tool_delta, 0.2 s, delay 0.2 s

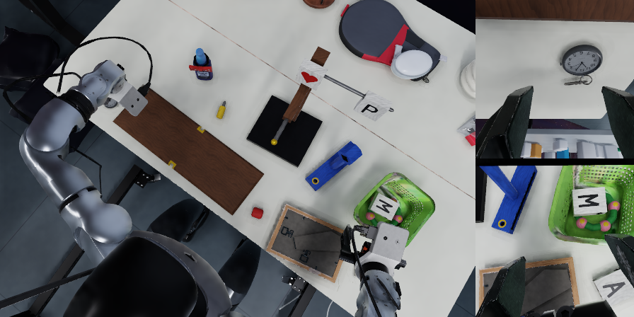R 264 693 -1, 23 75 62, 95 -3 -31, 75. L -318 781 351, -33 92 22, -58 -2 -81, 54. Camera 833, 0 98 22, 100 0 0

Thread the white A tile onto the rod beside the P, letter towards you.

R404559513511446483504 L500500500500500500501
